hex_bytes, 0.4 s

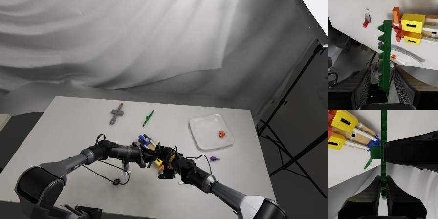R -4 726 366, -47 57 67, -84 -53 -14, 7. L -35 757 345, 86 50 11, -35 41 84, 36. Camera 919, 2 77 64, 100 -3 0

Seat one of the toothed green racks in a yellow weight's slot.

800800800800800800FFF7FE7FD800800800800A50
